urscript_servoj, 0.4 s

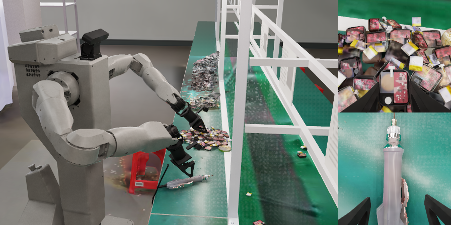R joints -79 -49 96 111 -110 -50 -35, 561 -76 70, 30 26 -92, 65 -76 0, 64. L joints 61 83 -86 -120 113 7 -56, 535 421 67, 65 25 -72, 35 -94 -1, 36. Torso joints -462. Base. Camera 924 -1574 906, -27 90 -34, 96 28 0
servoj([-1.3868, -0.8607, 1.6707, 1.9322, -1.9255, -0.8751, -0.6119]) # right
rq_move(72) # right
servoj([1.0722, 1.4485, -1.4961, -2.1008, 1.9712, 0.1195, -0.9764]) # left
rq_move(152) # left
set_torso([-0.462])
set_base([0.000, 0.000, 0.0000])

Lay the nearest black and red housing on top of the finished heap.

rq_move(70) # right
servoj([1.0712, 1.4483, -1.4963, -2.1007, 1.9682, 0.1156, -0.9754]) # left
rq_move(184) # left
set_base([0.000, 0.000, -0.0003])
